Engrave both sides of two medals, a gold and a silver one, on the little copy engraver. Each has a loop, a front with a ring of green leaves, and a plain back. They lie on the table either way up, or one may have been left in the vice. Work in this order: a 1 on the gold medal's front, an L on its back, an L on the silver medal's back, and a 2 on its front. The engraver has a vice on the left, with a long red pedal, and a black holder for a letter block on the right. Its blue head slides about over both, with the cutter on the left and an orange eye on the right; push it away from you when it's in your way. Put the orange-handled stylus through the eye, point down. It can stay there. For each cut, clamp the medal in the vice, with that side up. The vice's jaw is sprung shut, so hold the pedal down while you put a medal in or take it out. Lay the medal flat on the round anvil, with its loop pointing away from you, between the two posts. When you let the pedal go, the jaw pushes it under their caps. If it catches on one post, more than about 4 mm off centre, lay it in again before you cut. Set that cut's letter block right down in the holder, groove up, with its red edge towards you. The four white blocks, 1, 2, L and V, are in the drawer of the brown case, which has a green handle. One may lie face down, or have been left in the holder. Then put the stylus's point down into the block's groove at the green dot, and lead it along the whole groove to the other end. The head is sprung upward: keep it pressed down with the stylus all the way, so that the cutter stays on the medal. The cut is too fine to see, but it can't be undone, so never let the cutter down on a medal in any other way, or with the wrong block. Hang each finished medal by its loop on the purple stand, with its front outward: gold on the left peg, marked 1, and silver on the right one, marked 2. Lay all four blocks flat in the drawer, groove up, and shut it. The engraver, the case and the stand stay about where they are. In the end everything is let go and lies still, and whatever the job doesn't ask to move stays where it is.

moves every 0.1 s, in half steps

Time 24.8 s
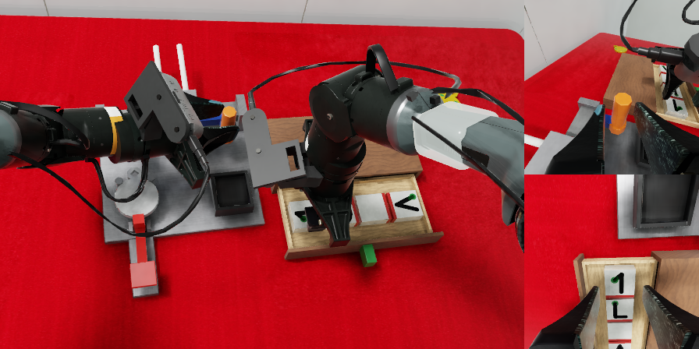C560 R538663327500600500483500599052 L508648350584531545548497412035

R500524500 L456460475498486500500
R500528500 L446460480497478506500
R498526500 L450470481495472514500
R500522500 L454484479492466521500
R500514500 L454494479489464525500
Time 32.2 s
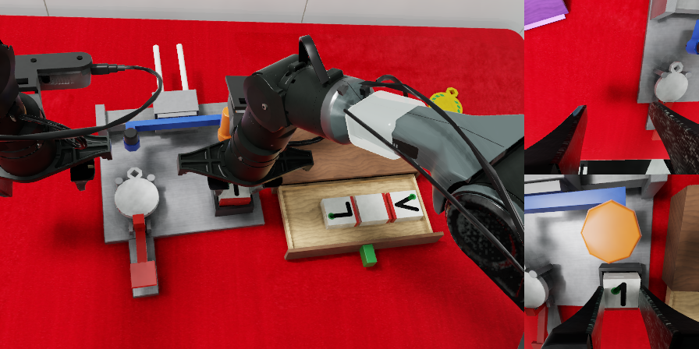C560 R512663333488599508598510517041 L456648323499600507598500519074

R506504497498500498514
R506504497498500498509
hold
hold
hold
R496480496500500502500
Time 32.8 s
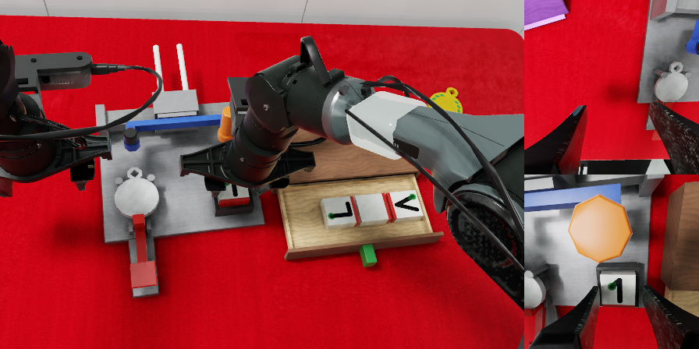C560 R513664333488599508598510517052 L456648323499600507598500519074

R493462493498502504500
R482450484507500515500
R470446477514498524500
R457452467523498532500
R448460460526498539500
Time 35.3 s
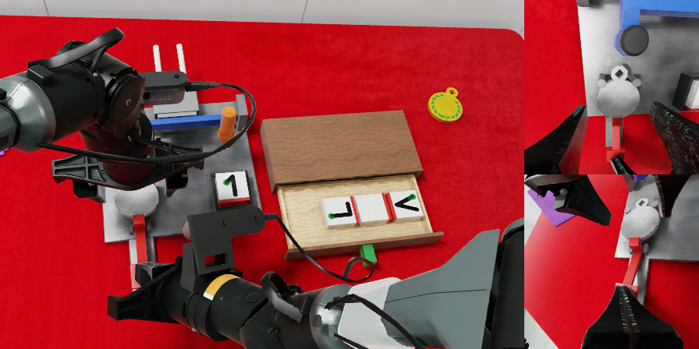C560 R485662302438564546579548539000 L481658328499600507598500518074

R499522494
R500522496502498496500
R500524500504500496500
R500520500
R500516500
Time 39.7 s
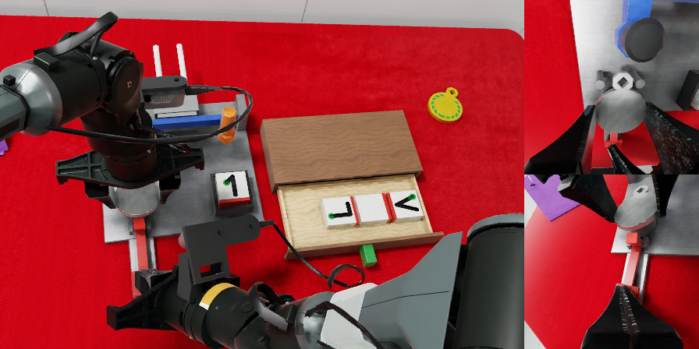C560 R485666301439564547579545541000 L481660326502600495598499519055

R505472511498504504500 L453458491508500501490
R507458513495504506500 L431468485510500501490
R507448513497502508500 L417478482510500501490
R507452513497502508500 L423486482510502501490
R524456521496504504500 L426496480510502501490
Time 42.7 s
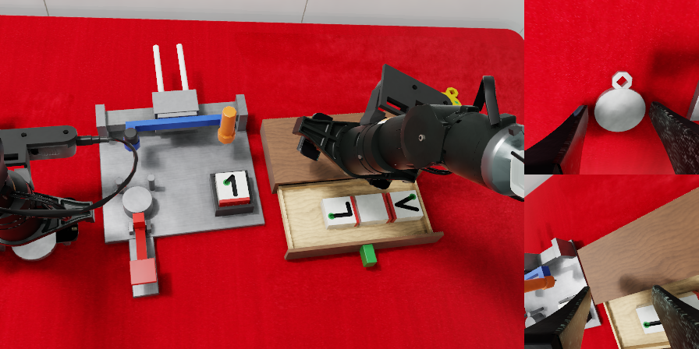C560 R544654344479588543593531482073 L450671315499600507598500518073

R555496536493510491500
R557496536493510491500 L502490500
R564498541491510491500 L502482500
R576498548489514491500 L502474502
R557496536493508493500 L502474502
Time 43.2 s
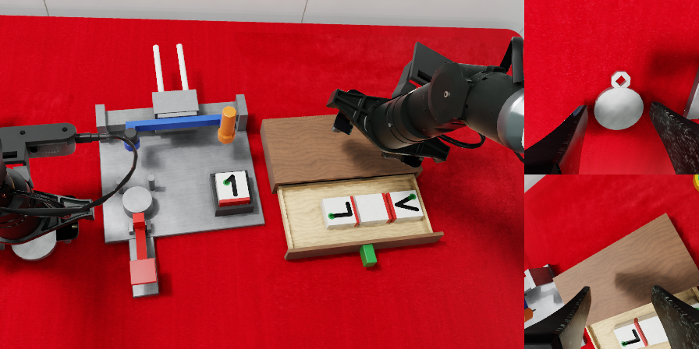C560 R556655352486592537593525472073 L450670315499600508598499518073

R557496536493508491500 L502480500
R564496541491508491500 L500484500
R576498548489510489500 L500486498
R559496534493508491500 L500488500
R559498532493506491500 L500490500
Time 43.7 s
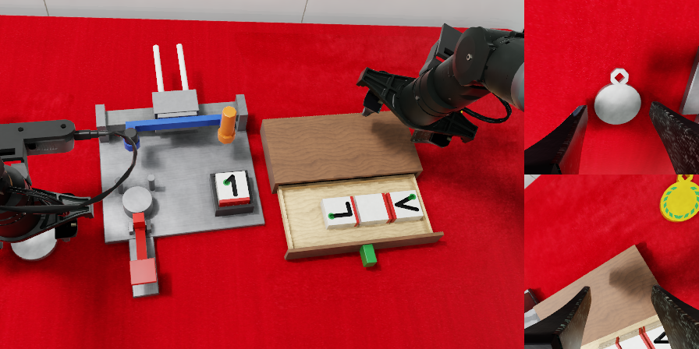C560 R567656360493595531592518465073 L450668315499600508598499518073

R565498537493508491500 L500492500
R578498546491510491500 L500492500
R561496532493506491500 L500492500
R561498532493506491500 L500492500
R565500537493506489500 L500496500
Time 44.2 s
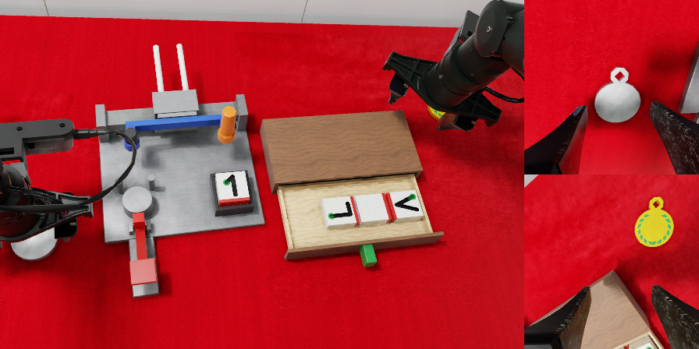C560 R579657368498597525591512459073 L450668315499600507598499519073

R578500544491508489500
R561496530493506491500
R557500528495506491500
R553504528495504491500
R553506530495504489500
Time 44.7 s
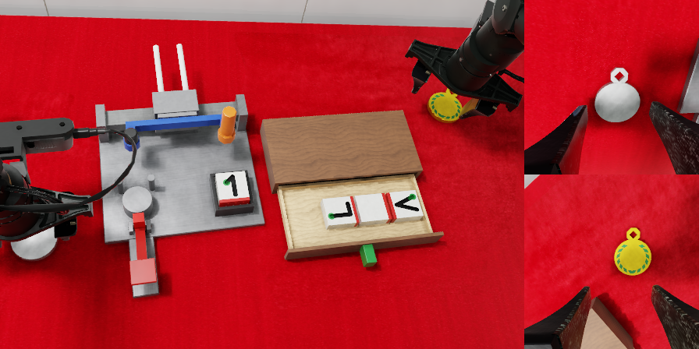C560 R589660375503598520589506455073 L450667315499600508598499519073

R550504525495504491500
R542500520497504492500
R533502515499502494500
R523504510
R517506508498500496500
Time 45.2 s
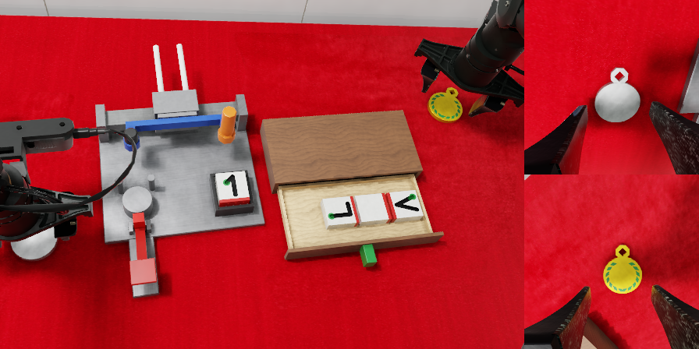C560 R595664378506598516589502454073 L450667315499600508598499519073

R513506507
R515504510
R515502508
R515500508500502498500
R513494507
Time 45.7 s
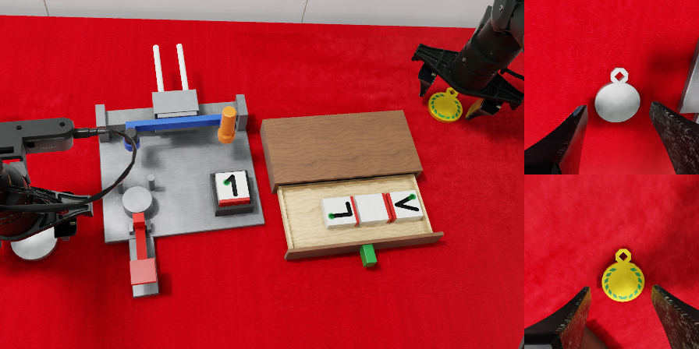C560 R595667379506599515589501454073 L450667315499600508598499519073

R512490505
R510488503
R510488503
R510488503
R510488503
R510488501
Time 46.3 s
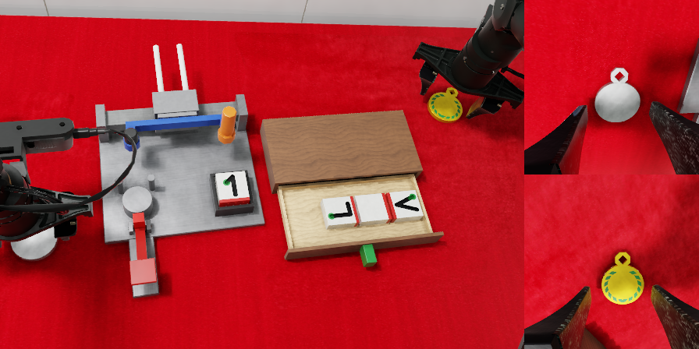C560 R596667380506599515589501454073 L450667315499600508598499519073

R508490501
R504492500
R502492502
R500492502
R500494502
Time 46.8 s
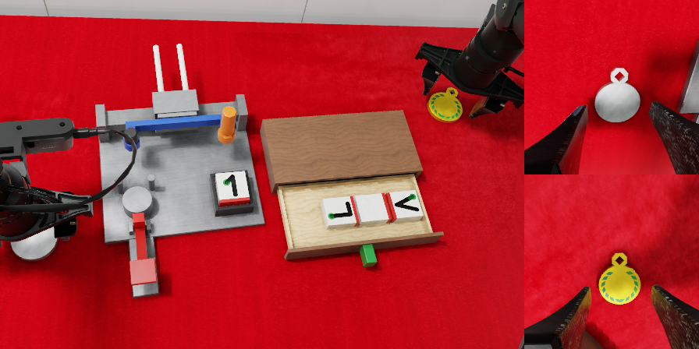C560 R597667380507599515589501453073 L450667315499600508598499519073

R500496502
hold
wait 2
R500516502 L510492497507498495500
R499530506502498500500 L521486494515498489500
R497536506 L529476489528498485500
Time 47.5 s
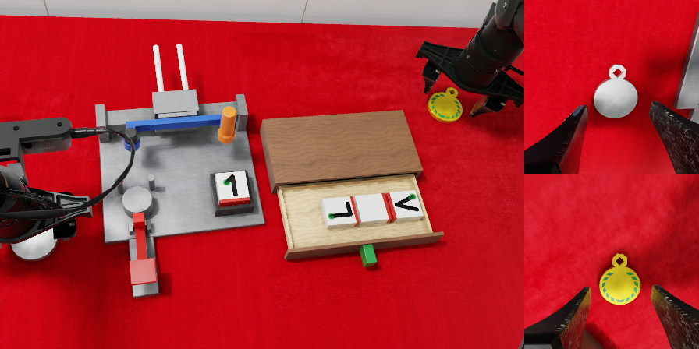C560 R597667380507598516589501454073 L451665314501599512598496519073

R498542504 L537470492538496480500
R498538498 L543468494542498478500
R498530498 L545466495544500478500
R498522498 L549466493544502480460
R498520498 L551466491544504482460
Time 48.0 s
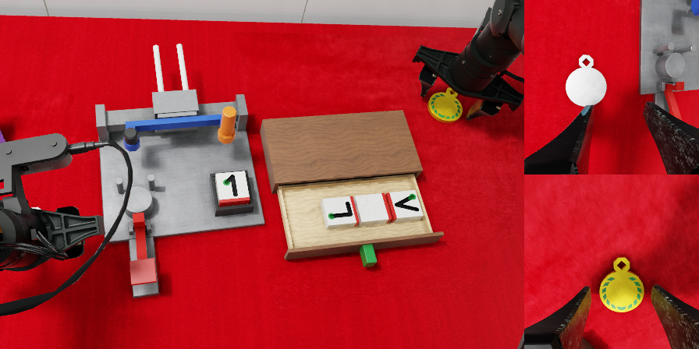C560 R597669381507598517589501454073 L460659310515591539596478515049

R498518498 L555468490546506483460
R498518498 L557468490546506481461
R498516498 L560474488544508482474
R498512498 L560476486542508486492
R498506498498500500468 L564478484543512490500
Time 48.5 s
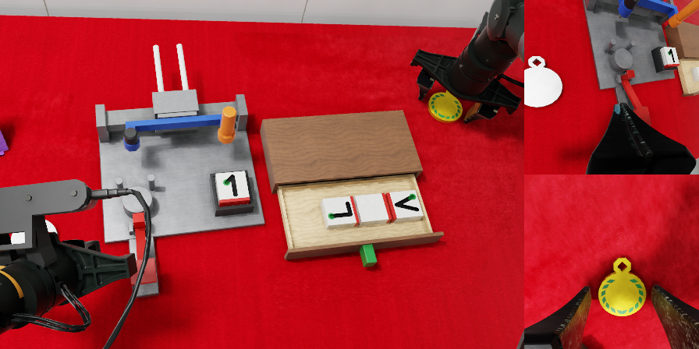C560 R597671381507598516589501454066 L473654306529574561593464498000

R498502498500500500468 L564480484545512495500
R500500500500500500482 L558496486544512502500
R500500500500500500487 L552510487541512508500
R495474491498500502487 L535530493531510513500
R489448485498498502487 L524544498520508516500
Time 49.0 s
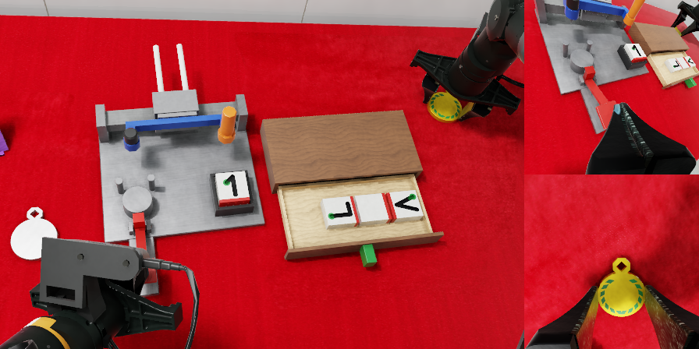C560 R597671380507598516589501454055 L486656302536558573593469479000

R473432469498494502490 L510546499510504517500
R458422458500490502490 L504540500505502515500
R450426455502488504490 L500534500503502512500
R438438456502486502490 L498528502501500510500
R432446455504486500490 L496526502501500508500
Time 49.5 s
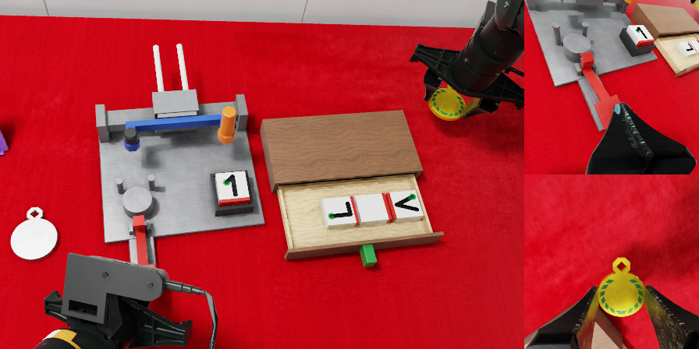C560 R590659372506599516591501459055 L488663301533560573594476477000

R432452457504488500490 L494520503501500508500
R430456461504488500490 L494514503501498506500
R429460465506490501490 L494510503
R427462462504488500490 L494508503
R448472475504492500490 L494508503
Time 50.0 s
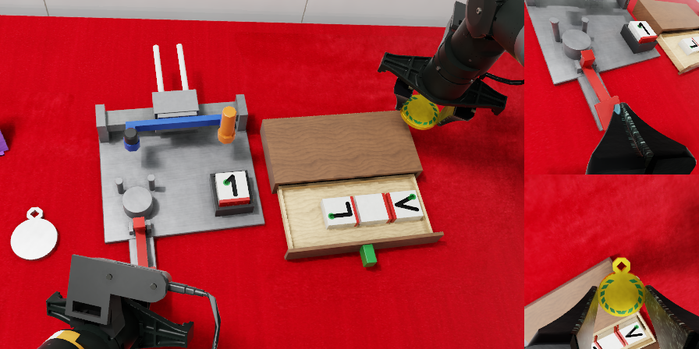C560 R575652362504599516595501468055 L488664301533561573595477477000

R449474473504492500490 L494508503
R441474466502492500490 L492508503
R432472461502490500490 L492504503
R445476472502492500490 L494502501
R445478468500492500490 L494502501
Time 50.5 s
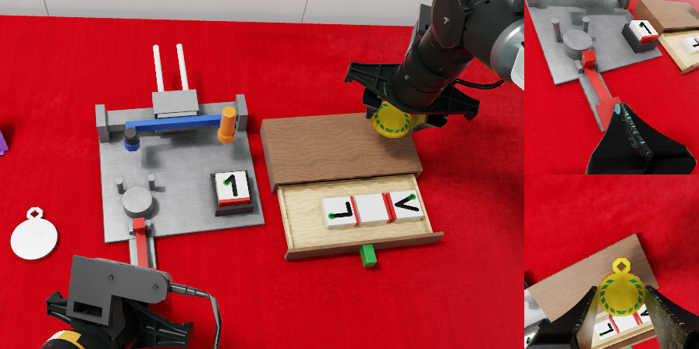C560 R563649356503599517597501475055 L488665301532560573595479477000

R439480464500492500490 L496502500
R432478455498490500490
R445480464498492500490
R445482466498492500490
R439482464500492500490
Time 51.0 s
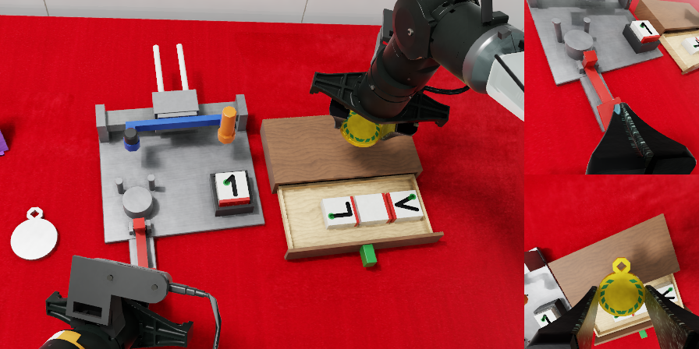C560 R551647350502599517598501481055 L487665301531560573595479477000

R430480459500490500490
R447482468500492500490
R445482470500492500490
R439480472502492500490
R427478468502490500490
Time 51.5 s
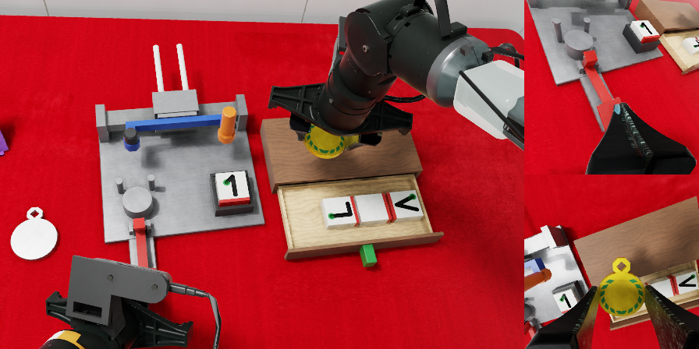C560 R538645343501598517599501488055 L487665301531560573595479477000

R442478476502492500490
R440480478502492500490
R434486475500492500490
R425490468500490500490
R442496474498492500490
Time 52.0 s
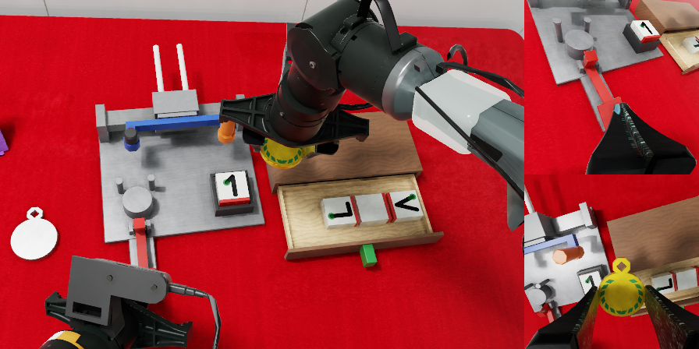C560 R524644337499598518600502496055 L487665301531560573595479477000

R442496476498492500490
R436494475498492498490
R424494472500490500490
R440494476500492500490
R440496478500492500490
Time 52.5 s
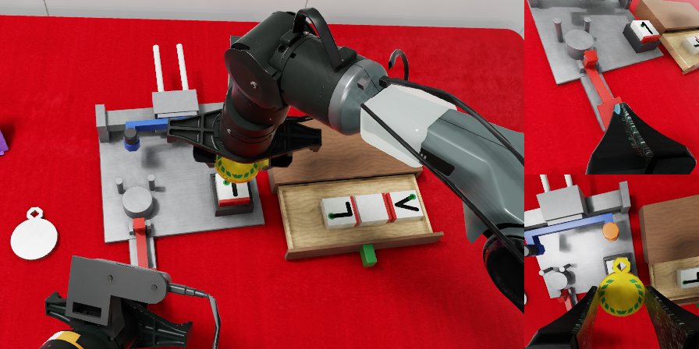C560 R511644332498598517600502503055 L487665301531560573595479477000

R434496477500492500490
R424498474500492498490
R442496478500492498490
R442502480500492498490
R434506481500492500490
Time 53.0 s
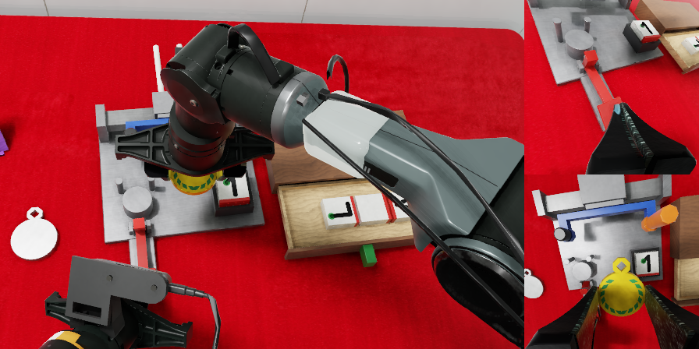C560 R497646328497598518600502509055 L487665301531560573595479477000

R422510480500490500490
R442506482498492500490
R450514493500492500490
R453522503500492500490
R453526509502492502490
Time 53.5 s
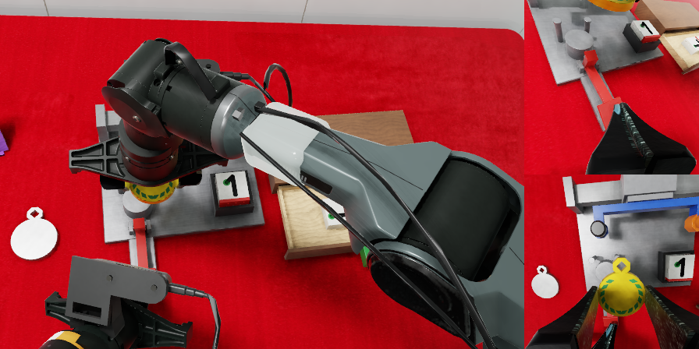C560 R486651327496598517599501515055 L487665301531560573595479477000

R459524508502492502490
R468512503502492502490
R478510504502494502490
R484510502502494502490
R486512503
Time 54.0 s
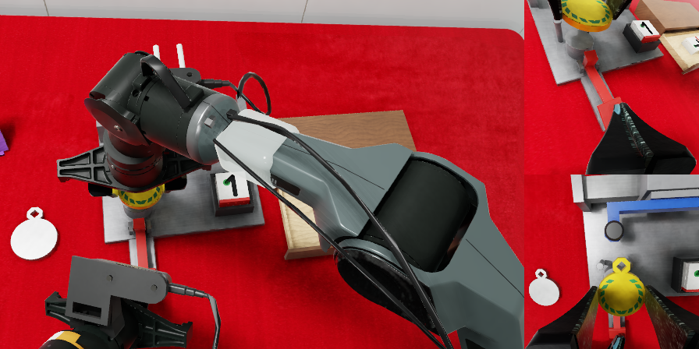C560 R482656327496599517598501517055 L487665301531560573595479477000

R488512501
R490512499
R492512497500496500490
R494516497
R496512498
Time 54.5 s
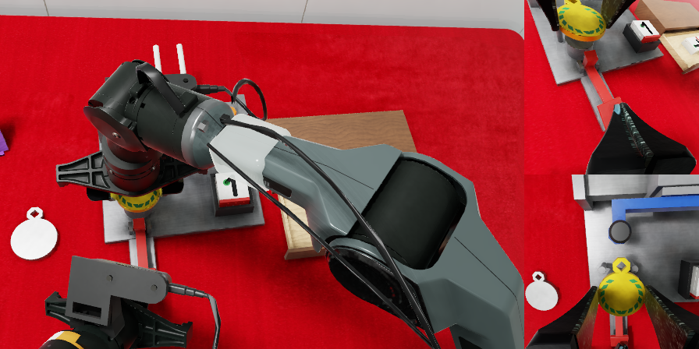C560 R481659328496599517598501518055 L487665301531560573595479477000

R496506498
R496500498
R496498500
R496498498
R496498498
R496498500
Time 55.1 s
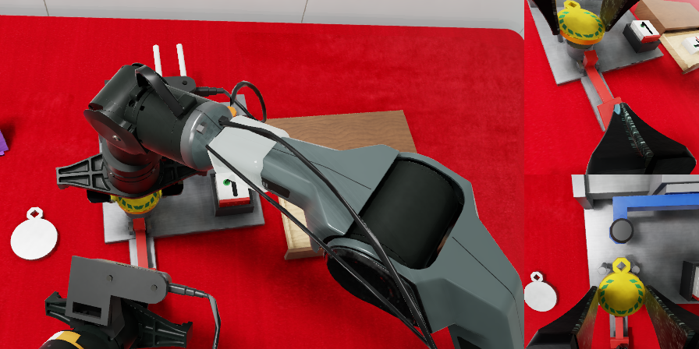C560 R481660327496599517598501519055 L487665301531560573595479477000

R496498500
hold
hold
R498496502
R498496502
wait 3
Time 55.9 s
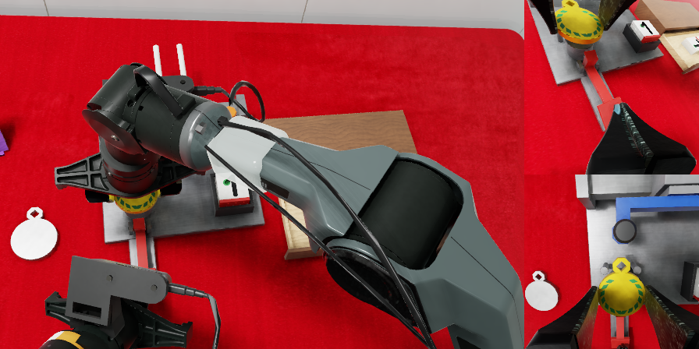C560 R481660328495598517598501520055 L487665301531560573595479477000

hold
hold
hold
R500498498
hold
hold
hold
hold
R502500500
R502498500
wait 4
R504508498
R504514496498500498490
R506520497
R504520498498500496490
R504520498
R504522498
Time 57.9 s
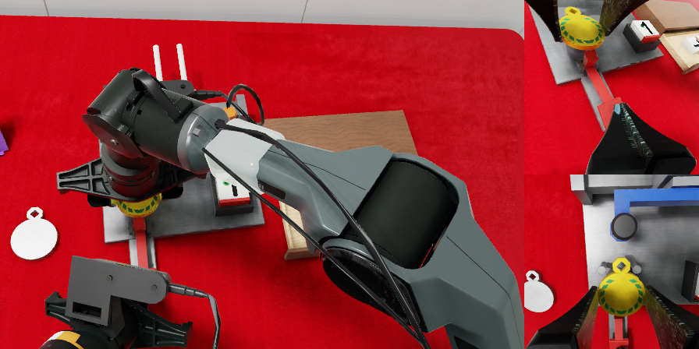C560 R481662327497599516598500520055 L487665301531560573595479477000

R504522498496500496490
R500518500498500498490
R498514500
R496510500
R498508500
